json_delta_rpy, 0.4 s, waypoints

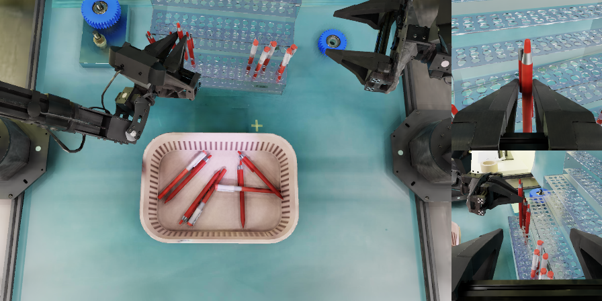R 145 -182 268, 26 96 -12, 96 -27 0, 63. L 188 81 167, 90 -41 -12, -41 -91 2, 11. Camera -161 6 793, 21 -2 -98, 0 -100 2

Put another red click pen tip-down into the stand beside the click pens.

{"right": {"position": {"x": -0.1, "y": 0.0, "z": 0.0}, "grip": 1.00}, "left": {"position": {"x": 0.0, "y": 3.2, "z": -4.6}, "rotation": {"roll": 0.8, "pitch": 0.1, "yaw": 0.1}, "grip": 0.00}}
